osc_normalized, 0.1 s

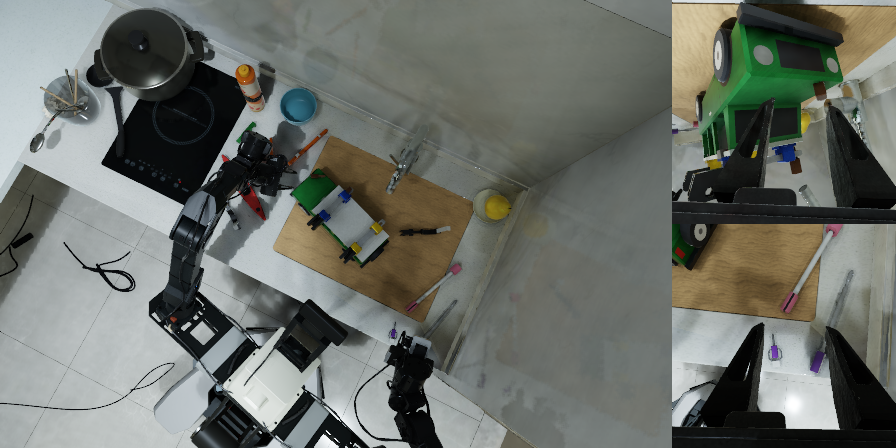R 297 -202 201, 67 25 -70, 34 -94 -1, 41. L 415 320 112, 44 -48 -76, 87 44 23, 35. Camera 237 8 1458, 12 10 -99, 65 -76 1

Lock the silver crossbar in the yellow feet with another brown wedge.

[0.000, 0.000, 0.000, 0.000, 0.000, 0.000, 0.11, 0.039, 0.000, 0.009, -0.052, 0.050, 0.088, 0.27]
